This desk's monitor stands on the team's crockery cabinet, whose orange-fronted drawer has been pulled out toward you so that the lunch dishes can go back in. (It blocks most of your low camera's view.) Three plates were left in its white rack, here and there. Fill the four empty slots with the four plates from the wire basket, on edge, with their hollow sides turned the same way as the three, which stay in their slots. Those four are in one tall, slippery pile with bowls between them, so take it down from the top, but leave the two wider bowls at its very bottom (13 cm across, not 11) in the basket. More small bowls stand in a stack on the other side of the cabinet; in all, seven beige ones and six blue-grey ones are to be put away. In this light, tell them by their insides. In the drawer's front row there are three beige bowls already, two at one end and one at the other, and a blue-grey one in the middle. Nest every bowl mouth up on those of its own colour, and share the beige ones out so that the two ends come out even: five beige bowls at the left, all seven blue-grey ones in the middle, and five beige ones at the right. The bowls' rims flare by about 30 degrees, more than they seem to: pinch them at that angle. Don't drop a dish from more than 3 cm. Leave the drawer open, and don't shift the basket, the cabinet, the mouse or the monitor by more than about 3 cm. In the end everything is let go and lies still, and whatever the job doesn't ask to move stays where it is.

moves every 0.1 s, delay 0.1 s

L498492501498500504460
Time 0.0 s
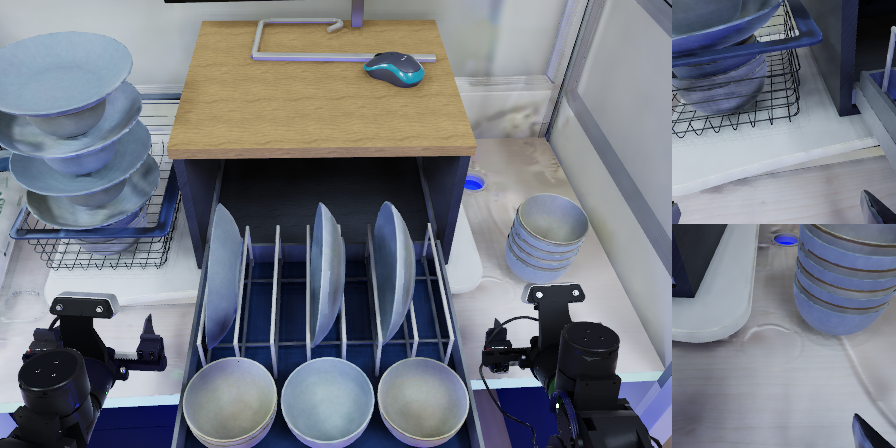C545 R569674375498539592600498504088 L426665371500521598600506499088

L497484502497501507460
L494464504495503516460
L493452505492504523475
L492443506490507530487
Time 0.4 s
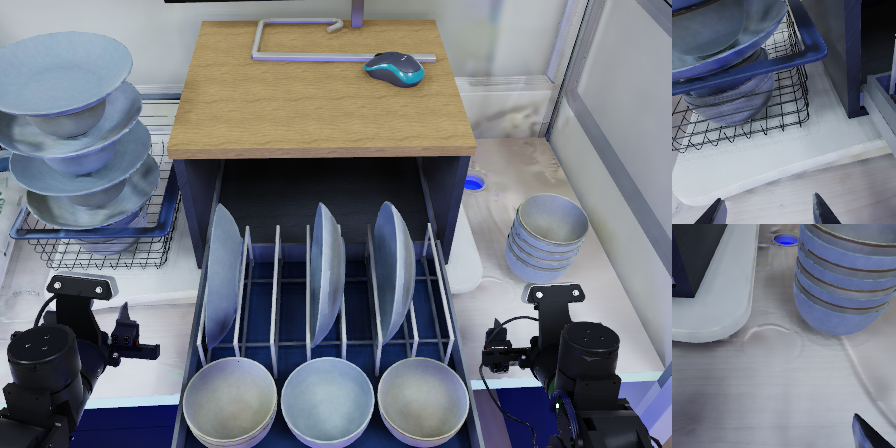C545 R569674375498539592600498504088 L424653372498529596597522495034

L491443505488509533500
L491442505487511535500
L493443505487513535500
L492444505488515535500
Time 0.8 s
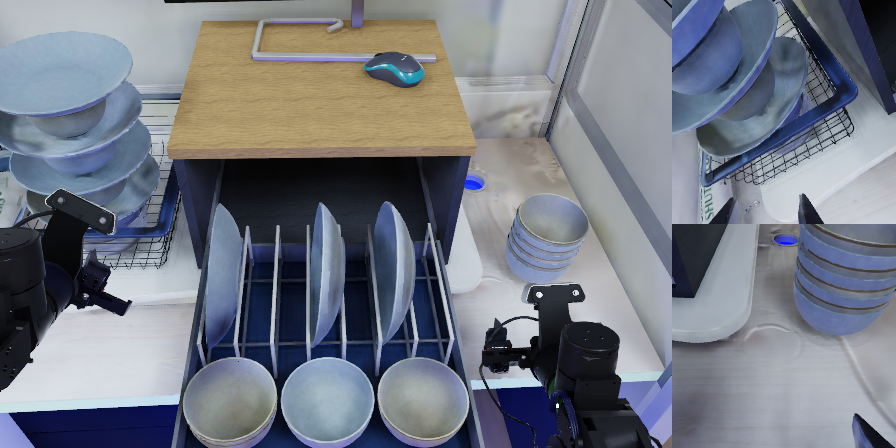C545 R569674375498539592600498504088 L420628375494542591579557479031

L492444505488516535500
L492443506489517534500
L492444507489517534500
L490449511491517532500
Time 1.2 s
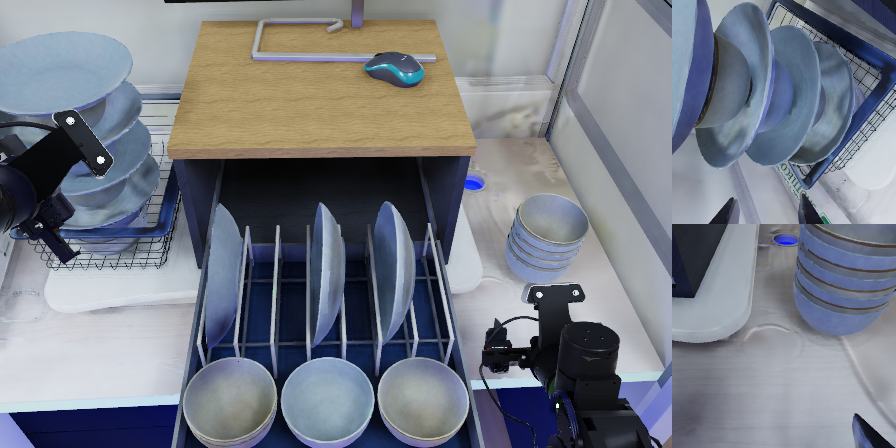C545 R569674375498539592600498504088 L417606378492550586549577460031

L489454514492516531500
L489471519494513524500
L489485523496510517500
L493500521497506509500
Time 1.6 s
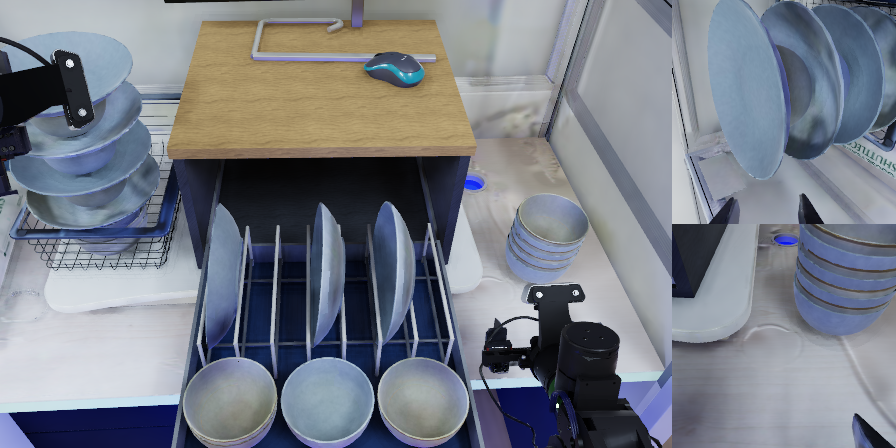C545 R569674375498539592600498504088 L411590387488555583511584446031

L498507517499503503500
L500504509
L500499505
L501497501
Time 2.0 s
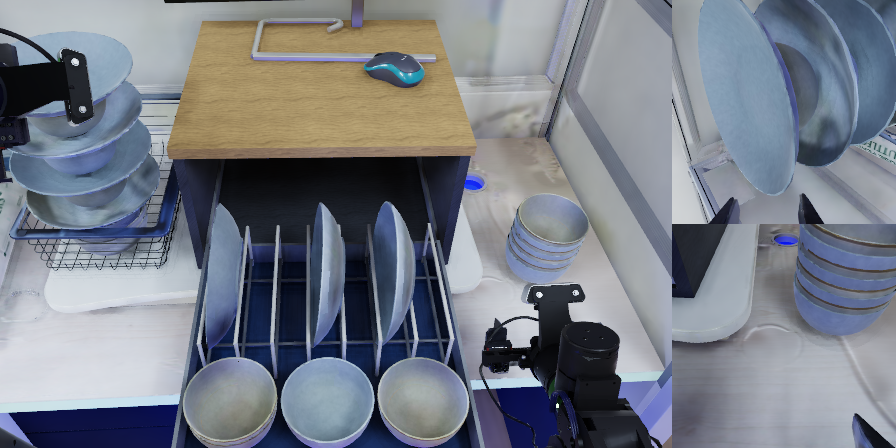C545 R569674375498539592600498504088 L411592391489556582508583444031

L501498501
hold
L500498500
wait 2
R502498501499501502460 L501507504
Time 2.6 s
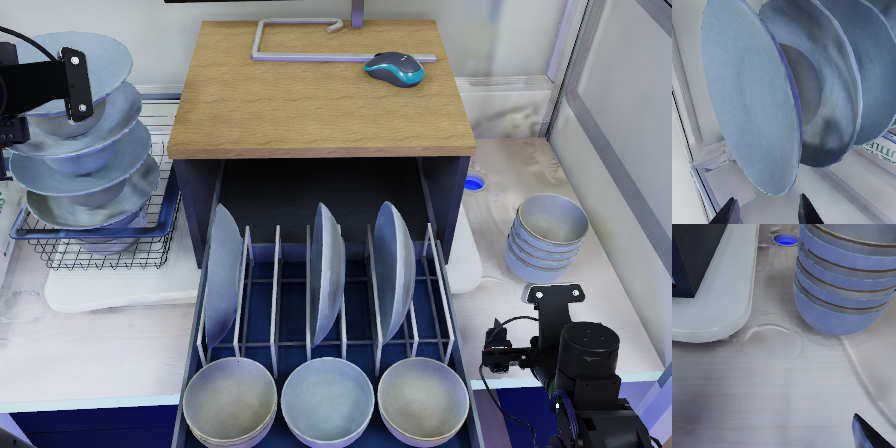C545 R569674375498539592600498504088 L411592391489556582508583445031

R503495501497501503460 L502515508501500501500
R506486504495502505460 L502523516502500501500
R508481507492503507468 L500524522503500501500
R510478510488499500480 L498517523503499501500
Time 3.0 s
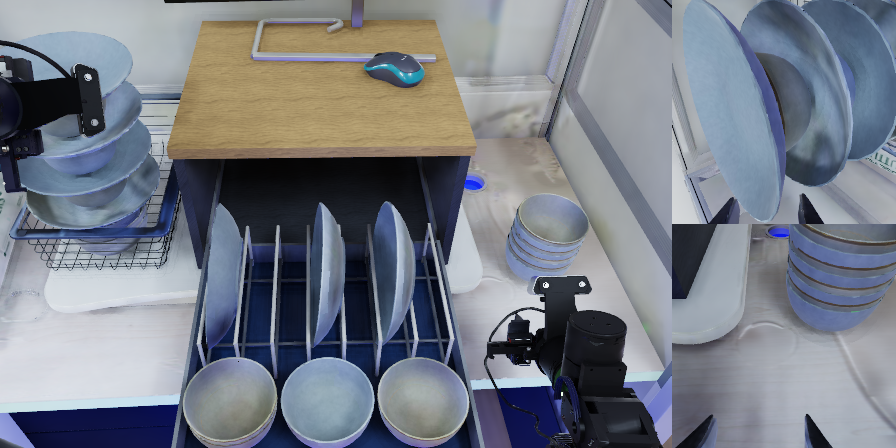C545 R572672376499544590600501501036 L411599395490555583507583445031

R511476512486494492493 L497510521503499501500
R509478513487488484500 L497506517
R507482511488485480500 L497507514
R506486510488483478500 L498504508500499501470
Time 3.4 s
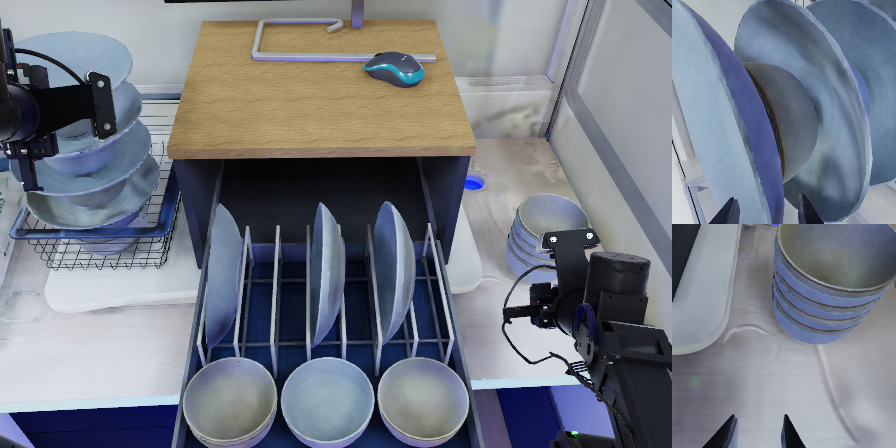C545 R576663381499558581599490508023 L411604402490553584506585447031

R506486509489482477500 L498502503500499501469
R507487509490482477500 L498501500500499500484
R507487509490481478500
R507488509490481478500
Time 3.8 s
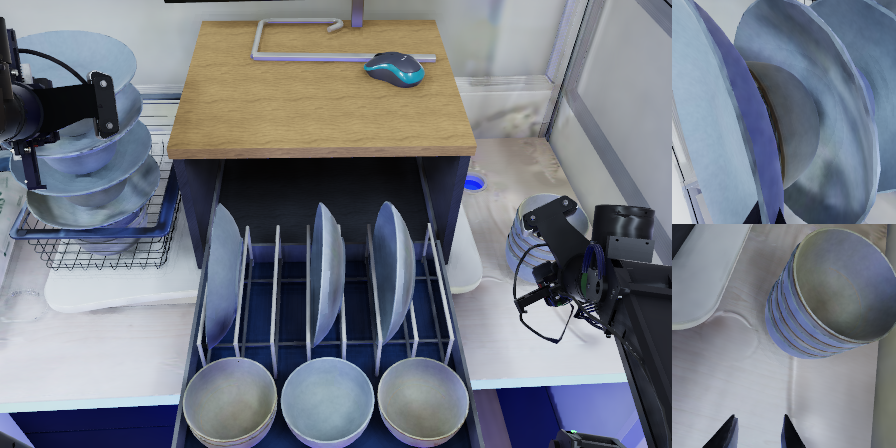C545 R578658386500569573588466532023 L411604404490553584506585447003

R507489508489480478500
R507489508489480479500 L500492499
R506489508489479480500 L501484499
R506489508489479480500 L514475493499499496498
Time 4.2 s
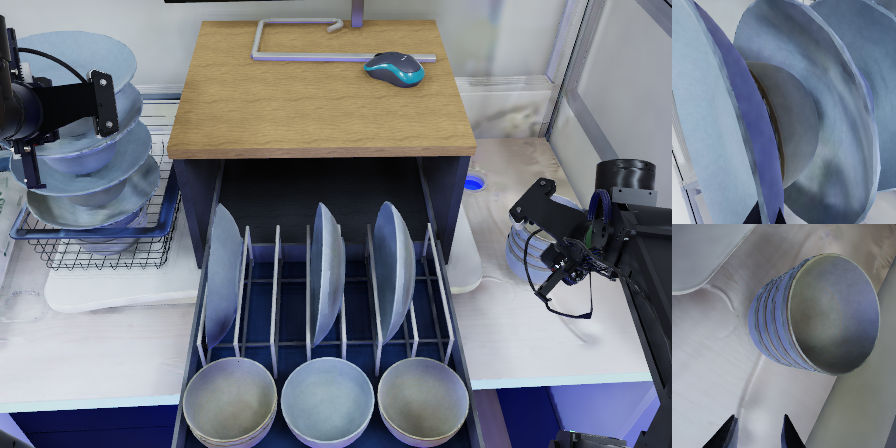C545 R580653390502577564566450557023 L411604403490555583507584446003

R507490508489478481500 L527467487500499491498
R507492509489479482500 L545465480499499482498
R507493509489480483500 L553466476498497475498
R507496510490482486500 L556476473495495471498
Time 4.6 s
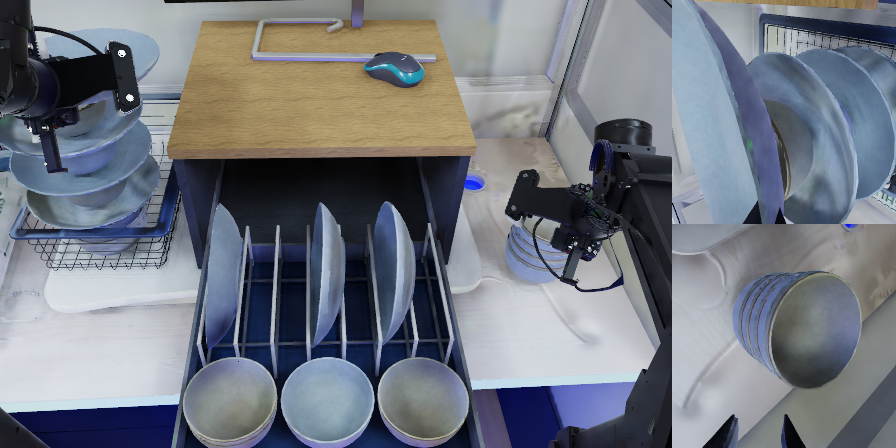C545 R583648396506584554532447578023 L427594397501562578521577439003

R507498510492484488500 L555484472493493469498
R507505510494490492500 L553488473491491467498
R506510510497494495500 L552488475490489466498
R504510508498498498500 L551489477489488465498
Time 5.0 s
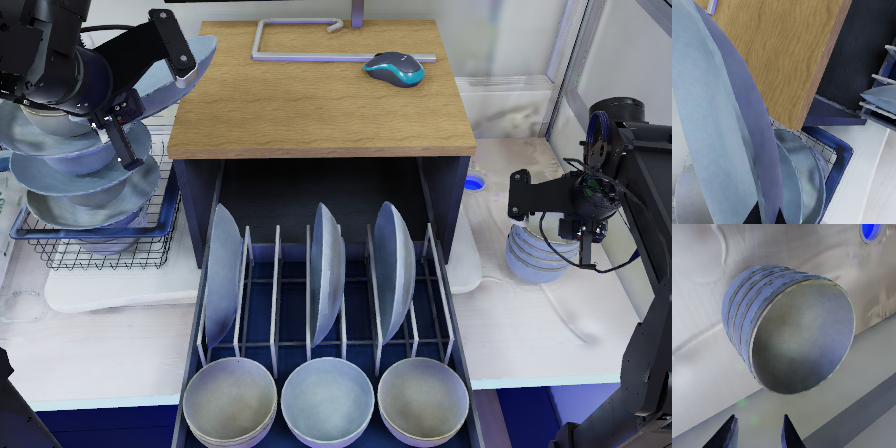C545 R585649400508587549515450585023 L447592387519569570546557432003

R503508506 L552490478489487464498
R502505502 L552489479487486464498
R501502501 L554486480487486464498
R501500500 L556483481487485465498
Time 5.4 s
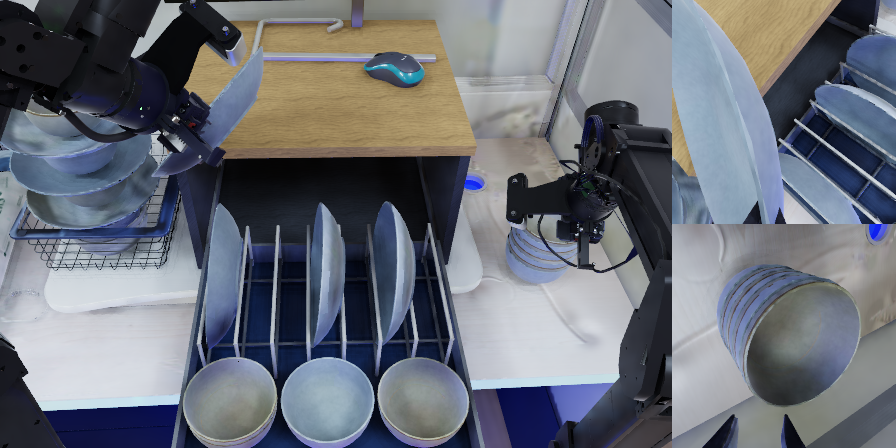C545 R585652402508587549513451586023 L468592377538570561572520433003

L558481482487484465498
L560479484490484467498
L562476485493484468498
L565476486497485471498
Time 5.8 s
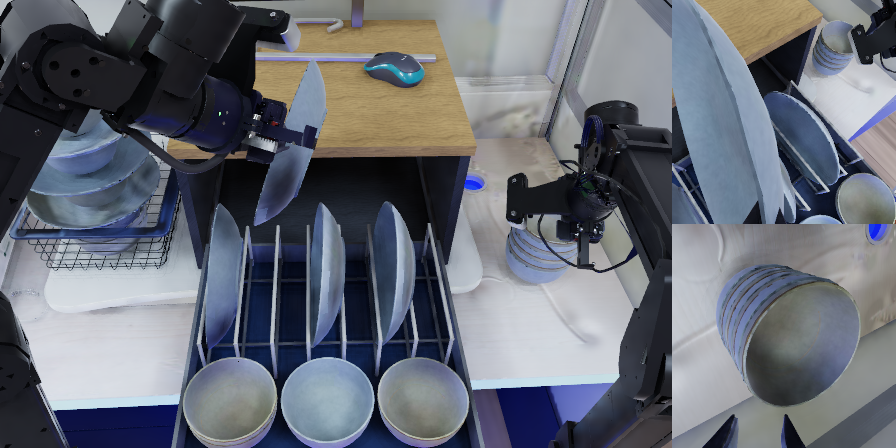C545 R585652402508587549513450586023 L491590368553564555581480445003

L567478487499486473498
L564485489501487477498
L559490492501487480498
L542501500502490488498
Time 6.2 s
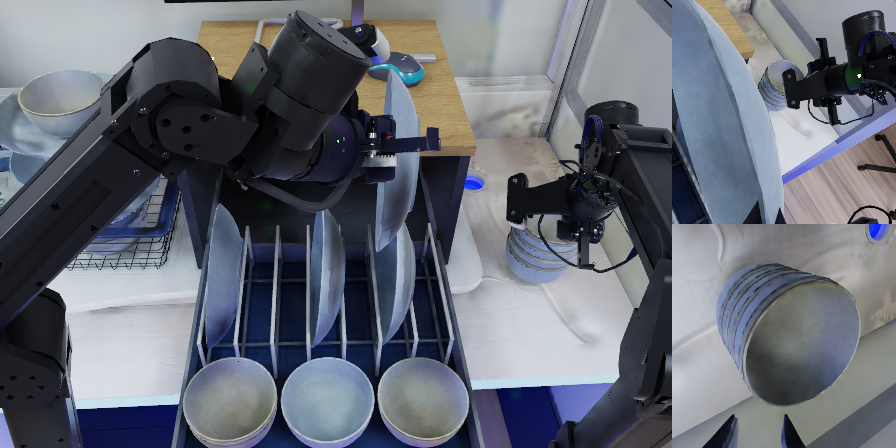C545 R585652402508587549513451586023 L517590361561553560580459456003

L529509506503492494498
L517516512504494499498
L515520514504495502498
L512514512504496502498
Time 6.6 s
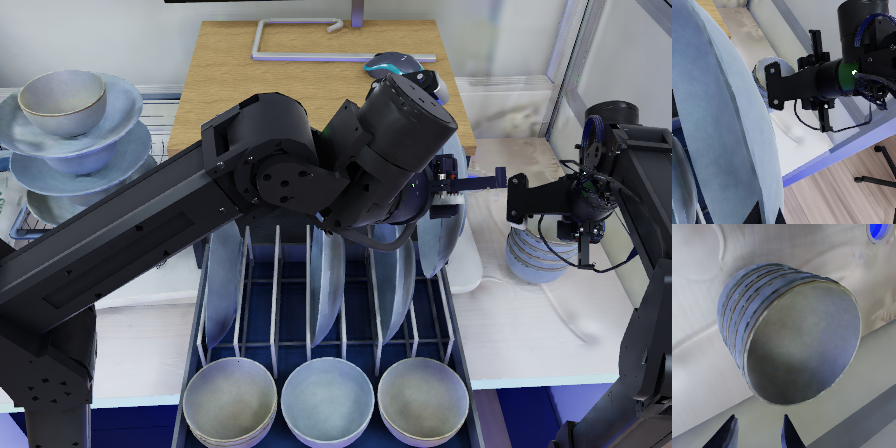C545 R585652402508587549513451586023 L529601361557554562582459460003

L508505511504497500498
L503494509504497497498
L500486508504497496498
L499484506504497495498
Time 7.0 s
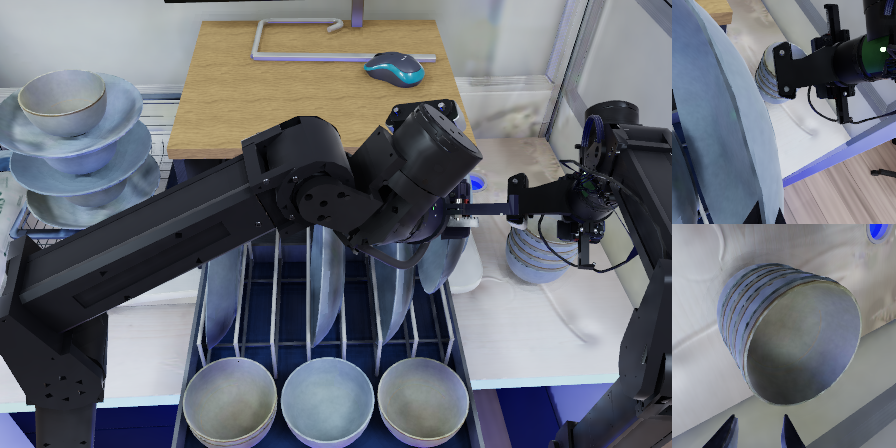C545 R585652402508587549513451586023 L532608363554557562584464461003

L499485506504497496498
L498485506504497496498
L498484505504497496498
L498487505504497496498
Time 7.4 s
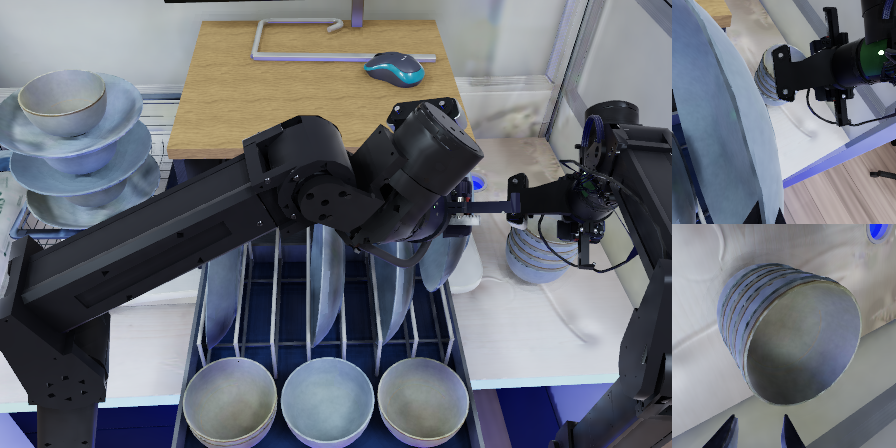C545 R585652402508587549513451586023 L532607363554556563584463461003

L498490503503498497498
L499495501
L499498500
hold
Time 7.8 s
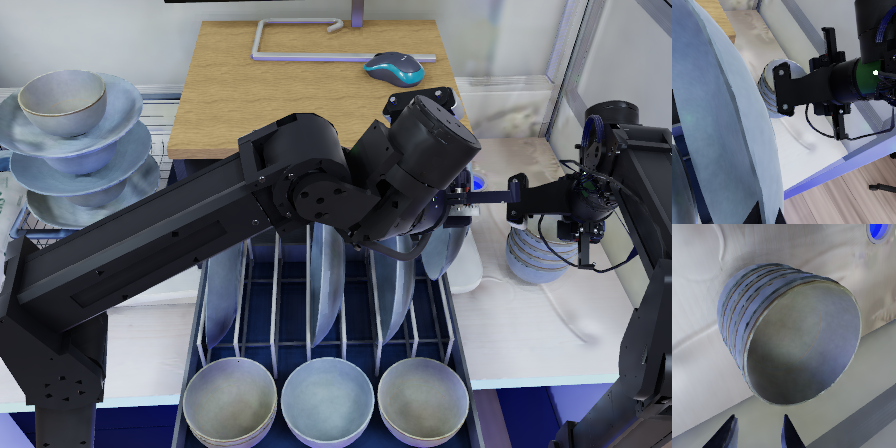C545 R585652402508587549513451586023 L532605364554553565584462461003

hold
R502510501501500500500 L498507501500500498498
R503520501502500500500 L497515502500500497498
R503528506503499500500 L497529505500500495498
R503528513505499501500 L499539507500500492498
R502521515505499501500 L500541505499500491498
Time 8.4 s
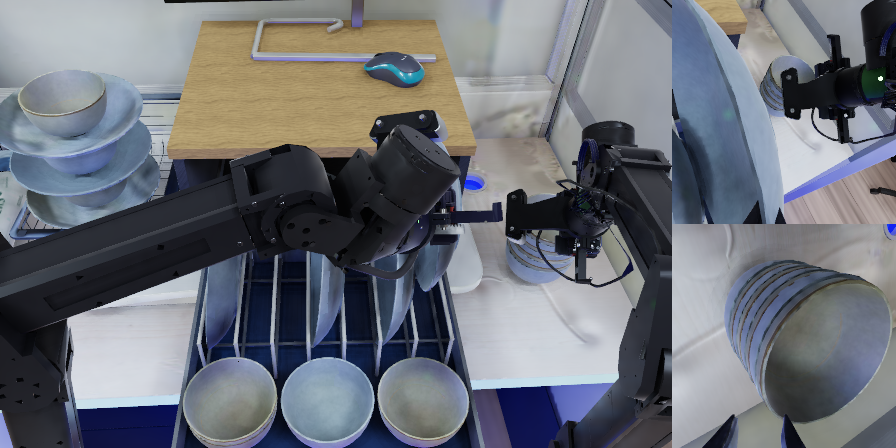C545 R587660402509587549513450586023 L529614365554551567584460462003

R501515513503499501500 L501536503499501490498
R500508510502499500486 L499530501500502490498
R499506506501500501486 L497528502500501490498
R498503503501500501494 L499525502500501492498
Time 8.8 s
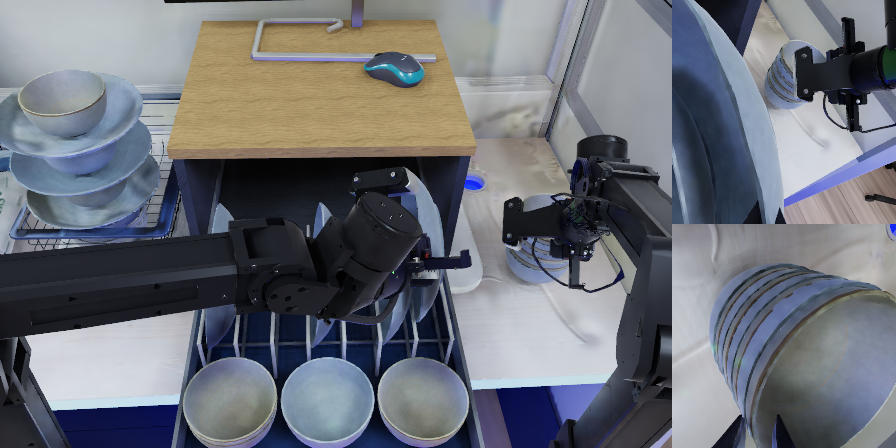C545 R588666406508586551513448585008 L526631366558546567580453462003

R498502502 L501524502500501495498
R498502501501500501493 L504520501499501499498
R498501501501500501493 L506517501499501503498
R498500501 L508515501499501505498
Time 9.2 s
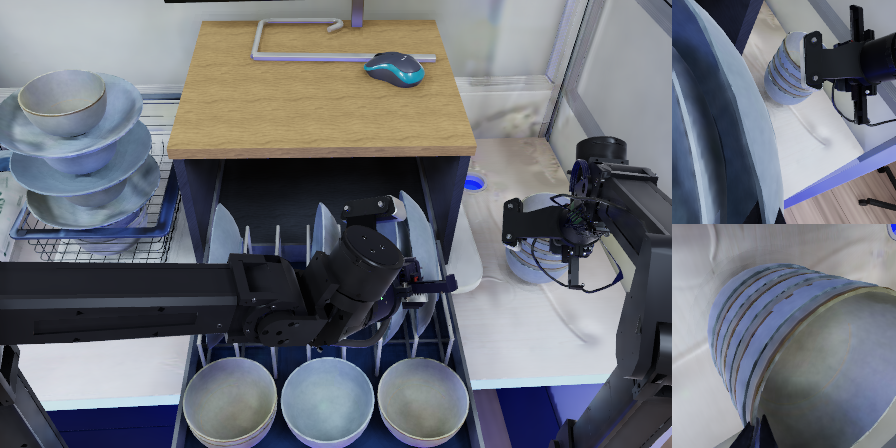C545 R588667407509585551514448584002 L526638366560544567579452462003

R497500501 L508514501499501506498
R497495501 L505507500499501503517
R498490501 L503501500500500501517
R497477499 L502505498498501501512
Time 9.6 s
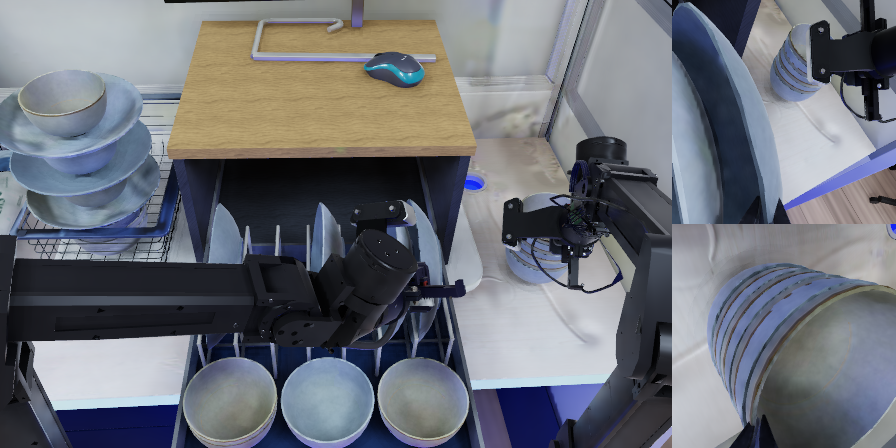C545 R588666406508586551514448584002 L528639368558545568580454462011

R496465499 L501515495497503505500
R495459497 L496513489496504505500
R495459494 L490510484496503505500
R490463483502497499499 L482499478497504505500
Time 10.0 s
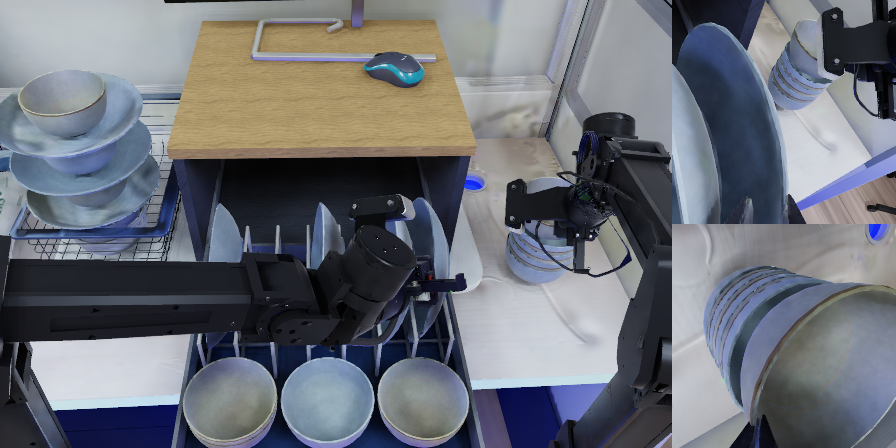C545 R586656405507586551514449585002 L527637367558544569580454462018

R485465474502494498499 L476492477497503507500
R480468465501490498499 L464485486499507516500
R477472460499488499499 L455481494500511525500
R475477455498486499499 L448480504501516532500
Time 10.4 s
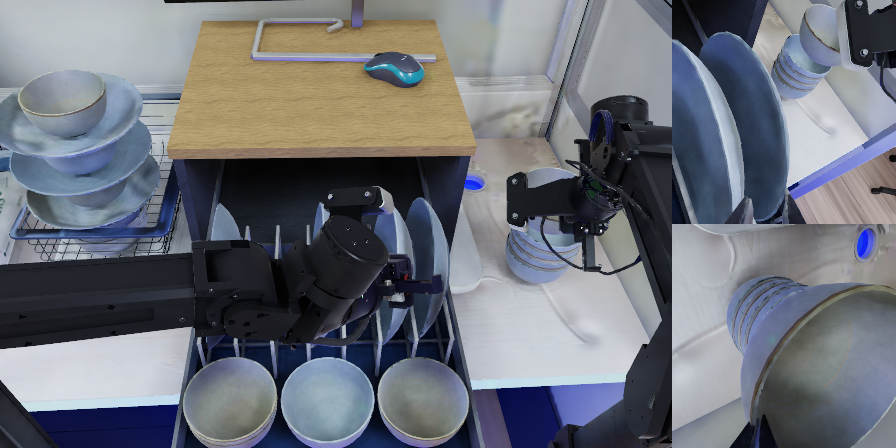C545 R581644394504585552506448585002 L517627361557548566582460458018

R474480454498485499499 L446486509500518536500
R474483453498484499499 L445492513499521537500
R475484454499483499499 L444492515499522536500
R474486453499481498499 L443492517499522534500
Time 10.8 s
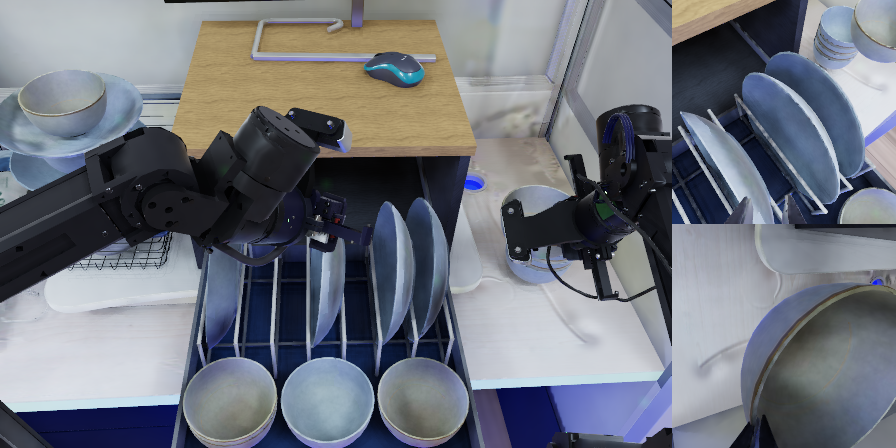C545 R571636374494587549487451586002 L494612369547566559580496441018

R474487454500479498499 L443492517500521532500
R475490455500477498499 L443493519501520529500
R475491456500476498499 L443492521503519527500
R475493459501473499499 L442492522505517525500
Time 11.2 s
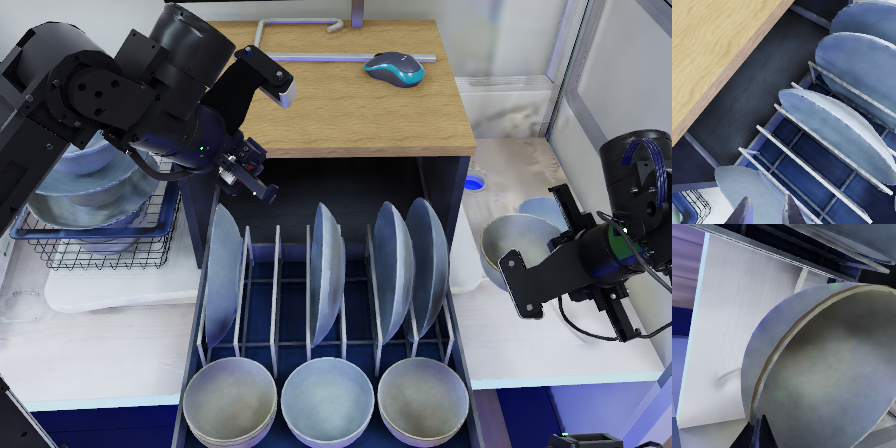C545 R563633358485587547466451580002 L473603378535574557567523429018

R476495462501472499499 L443492522507516523500
R476498467501470500499 L442495521508514523500
R477500471501471502499 L443496521508512523500
R474506478501473503499 L442500519506510525500
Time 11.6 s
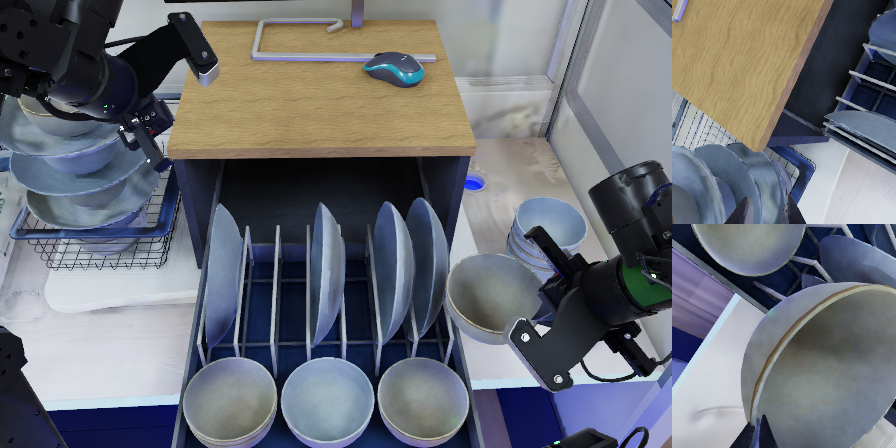C545 R553631343468587538438450560002 L448596388520573566547551428018

R471511481500474503499 L441503518504509526500
R470517491500485502499 L441511520499508526500
R469521498500495502499 L443514522497508525500
R476521502500504502499 L455521523495507518500
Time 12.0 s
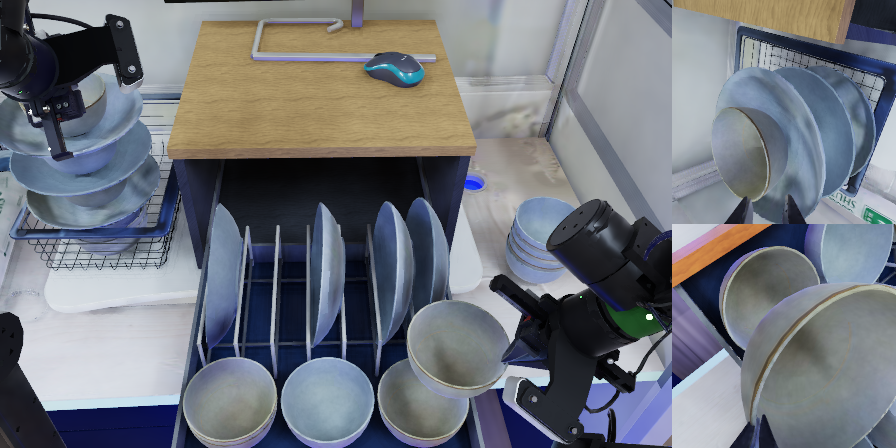C545 R542639334457587522421451537002 L419594396495571571519570431018

R482519502500508502499 L466525523494506511500
R490514503501507503499 L485524521493505503500
R495510504502505503499 L499523517491504499500
R497503505502503503499 L506518509492503496500
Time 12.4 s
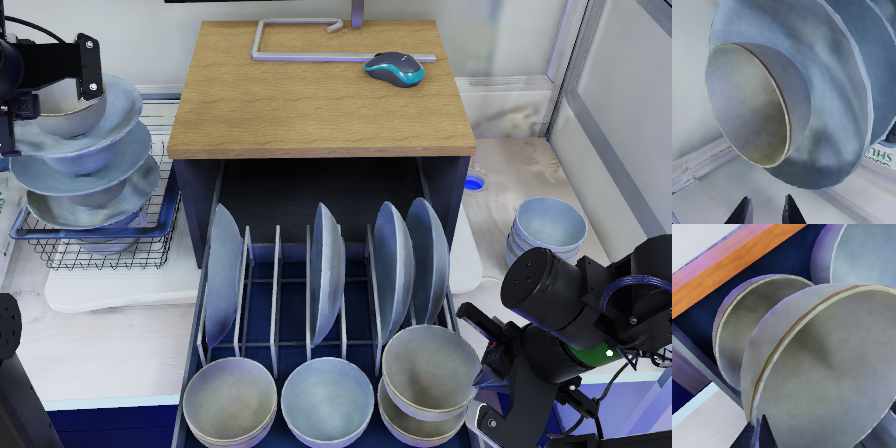C545 R538646333458588523423452542002 L408598403488572568509570429018

R497498505502502502499 L506515501494503496500
R496496504 L506512498495502496500
R497497503 L507510498495502496500
R497497503 L506510499496502496500
